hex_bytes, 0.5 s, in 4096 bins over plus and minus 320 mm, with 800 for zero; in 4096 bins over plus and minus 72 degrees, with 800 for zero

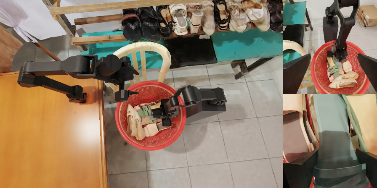R 155 1139 169, 1 100 2, -3 -2 100, 61. L -31 645 231, 76 65 -2, -2 0 -100, 86. Camera 921, -1 96 27, 100 1 0

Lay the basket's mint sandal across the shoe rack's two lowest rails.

7F77927A0800800800C1E800800800800800800000
